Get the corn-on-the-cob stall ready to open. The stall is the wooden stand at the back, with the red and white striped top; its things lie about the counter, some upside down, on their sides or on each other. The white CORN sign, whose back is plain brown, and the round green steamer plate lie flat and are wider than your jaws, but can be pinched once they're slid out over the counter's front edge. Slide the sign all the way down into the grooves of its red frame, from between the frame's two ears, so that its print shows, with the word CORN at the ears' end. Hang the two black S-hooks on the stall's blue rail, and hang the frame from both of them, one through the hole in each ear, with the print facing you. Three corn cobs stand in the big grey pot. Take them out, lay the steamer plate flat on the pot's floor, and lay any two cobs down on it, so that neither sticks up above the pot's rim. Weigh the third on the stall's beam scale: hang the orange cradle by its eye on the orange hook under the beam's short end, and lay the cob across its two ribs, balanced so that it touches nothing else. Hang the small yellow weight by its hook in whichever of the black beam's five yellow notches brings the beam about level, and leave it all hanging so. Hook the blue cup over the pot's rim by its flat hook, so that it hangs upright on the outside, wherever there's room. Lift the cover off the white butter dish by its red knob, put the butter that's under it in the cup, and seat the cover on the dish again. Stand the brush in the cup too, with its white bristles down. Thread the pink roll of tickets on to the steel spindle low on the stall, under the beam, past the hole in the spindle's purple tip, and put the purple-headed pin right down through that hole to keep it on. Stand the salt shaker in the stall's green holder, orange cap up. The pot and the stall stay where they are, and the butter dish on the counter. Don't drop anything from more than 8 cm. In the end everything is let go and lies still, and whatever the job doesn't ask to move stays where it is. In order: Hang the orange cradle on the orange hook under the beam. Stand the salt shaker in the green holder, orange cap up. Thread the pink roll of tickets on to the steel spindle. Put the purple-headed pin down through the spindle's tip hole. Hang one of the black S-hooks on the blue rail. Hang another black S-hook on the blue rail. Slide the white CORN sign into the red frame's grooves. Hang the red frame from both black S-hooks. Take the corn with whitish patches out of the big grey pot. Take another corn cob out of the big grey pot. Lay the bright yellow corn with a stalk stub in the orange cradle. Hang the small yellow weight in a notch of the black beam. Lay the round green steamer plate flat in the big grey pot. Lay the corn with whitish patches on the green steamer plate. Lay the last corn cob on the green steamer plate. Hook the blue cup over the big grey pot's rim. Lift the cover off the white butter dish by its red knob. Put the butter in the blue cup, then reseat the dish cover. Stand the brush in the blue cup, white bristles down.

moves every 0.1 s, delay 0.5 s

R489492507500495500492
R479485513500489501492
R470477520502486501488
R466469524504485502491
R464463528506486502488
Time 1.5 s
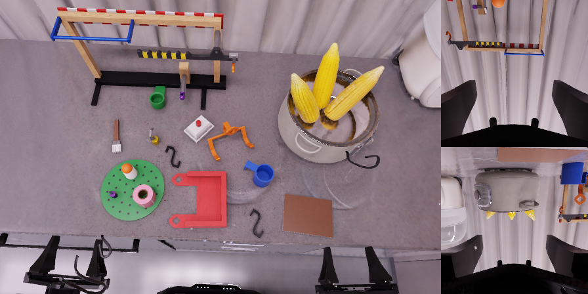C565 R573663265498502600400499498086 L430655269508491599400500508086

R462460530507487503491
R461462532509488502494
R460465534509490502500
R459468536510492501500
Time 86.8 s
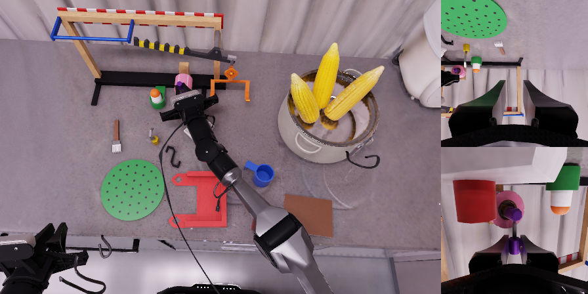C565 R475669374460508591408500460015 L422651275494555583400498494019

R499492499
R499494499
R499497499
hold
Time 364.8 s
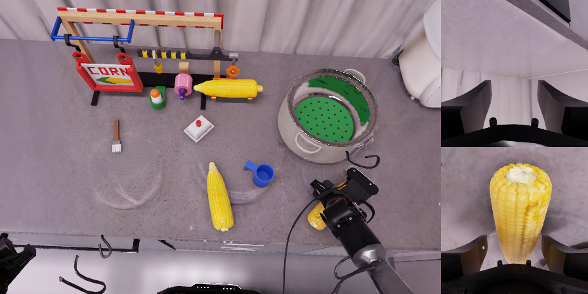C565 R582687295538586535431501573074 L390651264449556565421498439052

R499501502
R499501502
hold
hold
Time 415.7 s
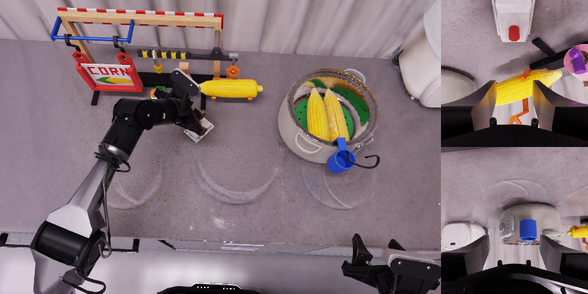C565 R583653267511555582401500513068 L490663351547572551429497570041

L502526506
L502526506
L502530506498500501500
L502529506
L502526505498500501500
L502523505
L502518504
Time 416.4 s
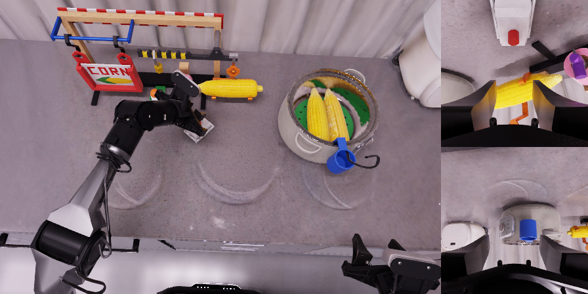C565 R583653267511555582401500513068 L490666352547573551428497570041

L502515503
L502514502
L502514502
L501515502
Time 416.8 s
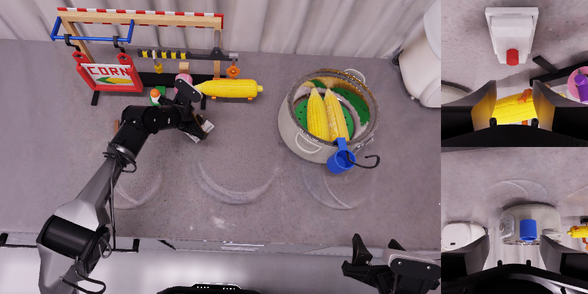C565 R583653267511555582401500513068 L491674353546574549428498570041

L501512501
L501511501
L501511501
L501509501
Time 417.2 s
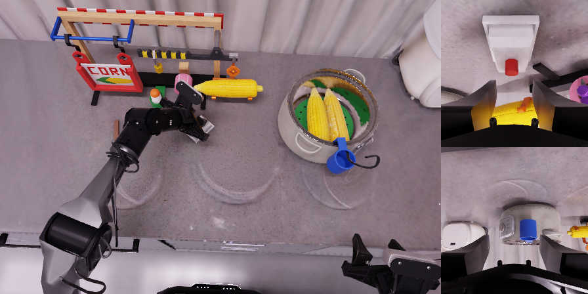C565 R583653267511555582401500513068 L491678353546574549428498569041

L501508501
L501506501
L501506500
L501505500
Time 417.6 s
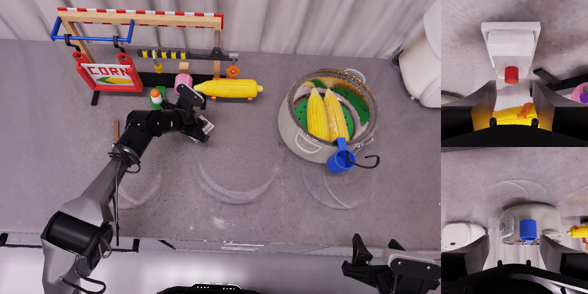C565 R583652267511555582401500513068 L491680354546574549428498569041

L501505500
L500504500499500501460
L500503500499500501460
L500501500499500501475
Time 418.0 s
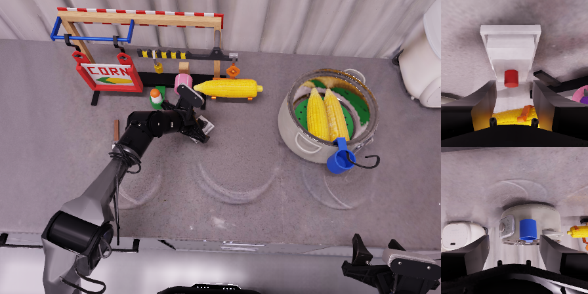C565 R583652267511555582401500513068 L491681354546574549428498569041

L499500500499500501486
L499500500499500501486
L499500500499500500486
hold
hold
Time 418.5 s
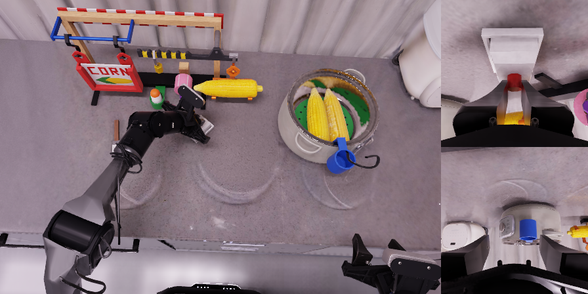C565 R583652267511555582401500513068 L491682354546574549428498570015

hold
hold
L500495500
L500490500
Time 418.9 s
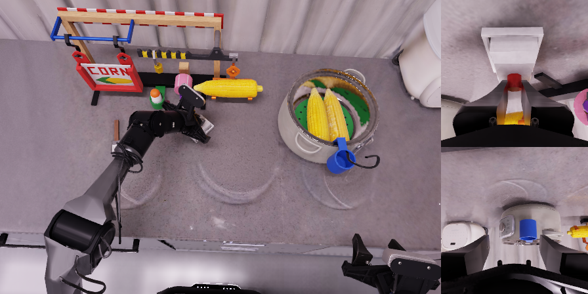C565 R583652267511555582401500513068 L492682354545575549428498570015

L500482500
L500475500
L499473500
L498473499
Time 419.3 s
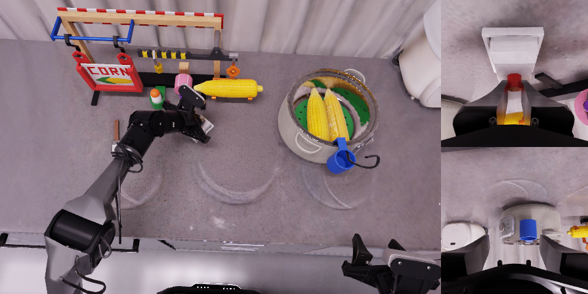C565 R583652267511555582401500513068 L492682354546575548429499570015

L493476498
L488478498501499499490
L470482494499498499490
L454483492499497499490
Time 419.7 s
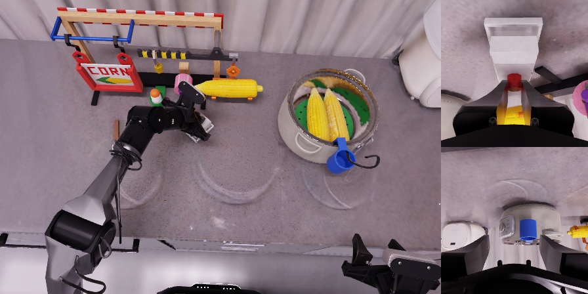C565 R583652267511555582401500513068 L492677354545576547429499570015

L439487492
L433492493
L432496494501501500490
L434498494
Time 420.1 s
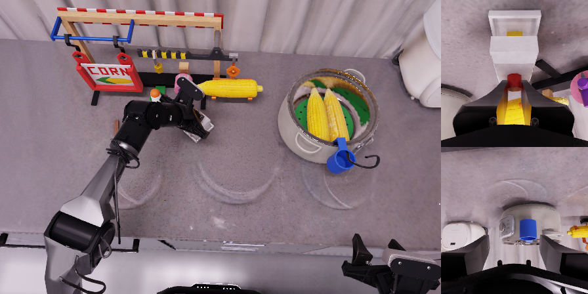C565 R583652267511555582401500513068 L490674353545577546429500570015

L443497493502503500490
L451496492503503499490
L464494492503503499490
L476494493502503498490
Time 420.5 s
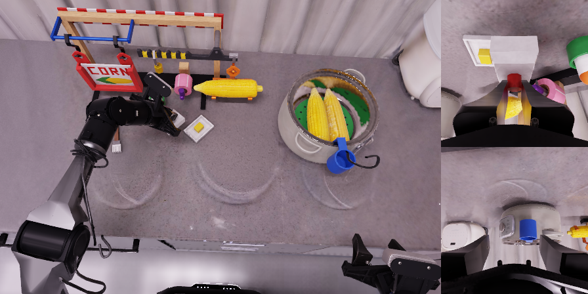C565 R583652267511555582401500513068 L470671352543577546426501568015

L490496494501502498490
L500497494500502497490
L505498495499501497490
L505498496499501497490
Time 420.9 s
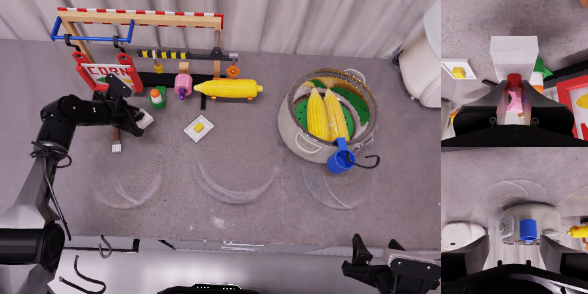C565 R583652267511555582401500513068 L448670352543577548427498568015

L505498496499501497490
L505498496499501497490
L504498497
L503499498
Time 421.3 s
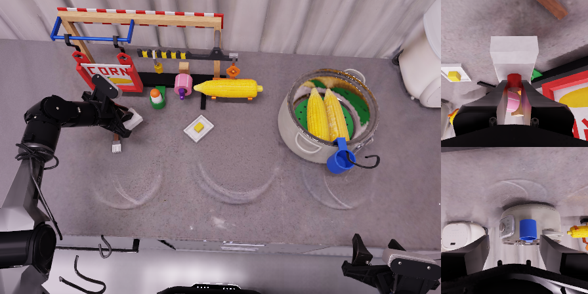C565 R583652267511555582401500513068 L443670351543576549428496569015

L501500498
hold
hold
hold
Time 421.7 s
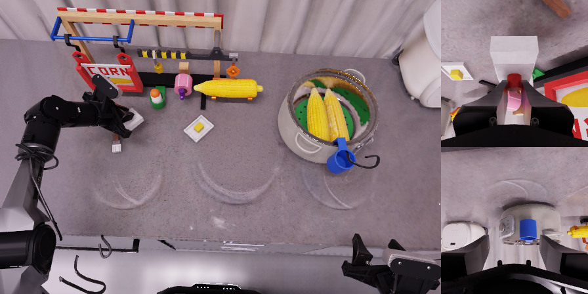C565 R583652267511555582401500513068 L444669351544575548428498569015

hold
R497489513500496500500
R494478527499492500500
R489468544500488499500
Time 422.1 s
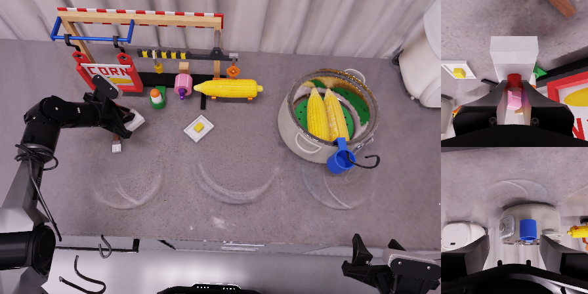C565 R583652267511555582401500513068 L444669350545575548428499570015

R487463554501486499500
R482465560502485498495
R477467562503484498495
R469471562504484498495
R465474560505484498500
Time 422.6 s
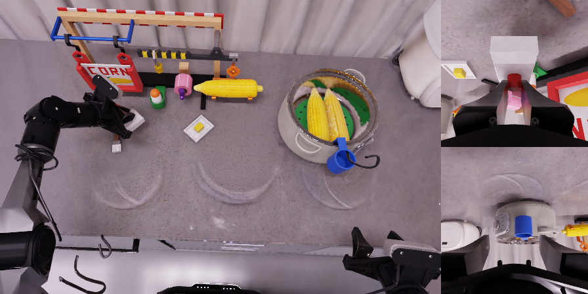C565 R581647275503557582400499505068 L444669350545575548428499570015

R460478558505485499500
R456479555506485499500
R451483551506486499500
R448485548507486499500
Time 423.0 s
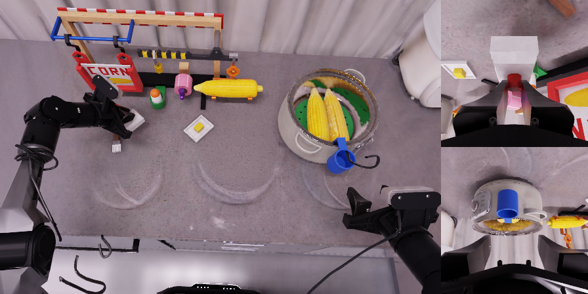C565 R576639294491559580401499490063 L444669350545575548428499570015

R444488543507486499494
R442488539507487500494
R441489533508487500495
R440488529508488501500
